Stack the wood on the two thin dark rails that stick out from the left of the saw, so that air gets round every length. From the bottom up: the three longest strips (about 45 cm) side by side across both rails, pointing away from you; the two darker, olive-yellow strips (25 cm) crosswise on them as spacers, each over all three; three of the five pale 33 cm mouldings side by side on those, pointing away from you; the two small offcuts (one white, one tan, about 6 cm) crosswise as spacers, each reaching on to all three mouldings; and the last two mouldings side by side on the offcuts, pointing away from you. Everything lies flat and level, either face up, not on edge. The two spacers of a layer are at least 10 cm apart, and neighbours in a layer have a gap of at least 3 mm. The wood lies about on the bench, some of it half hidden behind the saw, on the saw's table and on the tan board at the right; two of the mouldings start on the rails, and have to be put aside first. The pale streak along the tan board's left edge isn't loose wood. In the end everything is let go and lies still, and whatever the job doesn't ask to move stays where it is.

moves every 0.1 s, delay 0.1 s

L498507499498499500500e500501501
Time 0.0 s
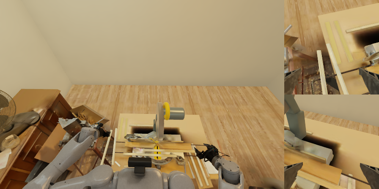C549 R597738326477560577596498530079e580709206 L419740357515584552596501471079e373680254

L493526495494497500500e499504505
L488551487489494500500e497508509
L484570476484492501500e497511513
L483580465481491503500e497512515
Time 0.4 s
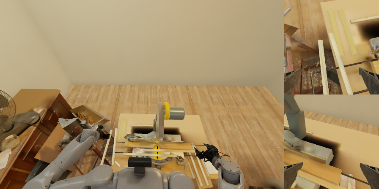C549 R597738326477560577596498530079e580709206 L415754353512589544597499477079e373682257

L482581456480492504500e497513516
L486573450480494504500e498513514
L487557455484496505500e498511511
L493536469490498503500e499507508
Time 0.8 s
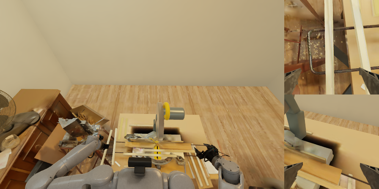C549 R597738326477560577596498530079e580709206 L409783336503598520599499488079e371687262

L497515487496499501500e500503504
L499504497
hold
hold
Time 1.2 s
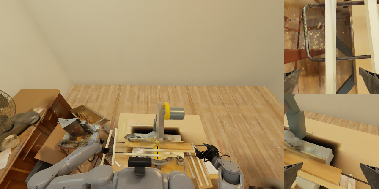C549 R597738326477560577596498530079e580709206 L408790331502599514599500489079e371688263

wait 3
L500502500500500500466
L500503500500500500466
L500504500499500500479
L501504500
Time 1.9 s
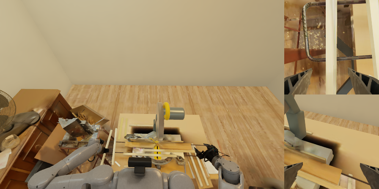C549 R597738326477560577596498530079e580709206 L408791331501599514599500489048e371688264

L501504499
L501504499
L500504500
L501504500
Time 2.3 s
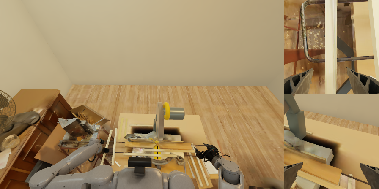C549 R597738326477560577596498530079e580709206 L408792331501599514599500489046e371689265

L501504500
L501504500
L500504500
L501504499
